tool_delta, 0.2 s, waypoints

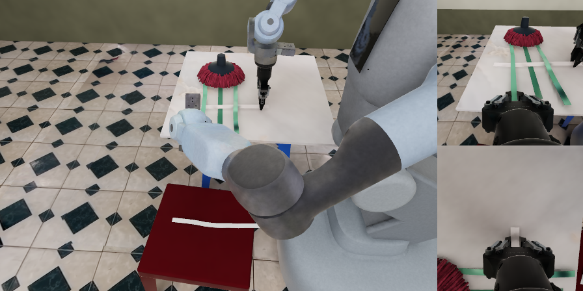R 156 678 903, 2 100 0, -3 0 -100, 20. L -61 676 786, 3 64 76, 100 0 -4, 15. Camera 692, 0 70 72, 100 0 0

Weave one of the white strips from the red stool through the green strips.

R500500500500500500489 L500500500500500500493
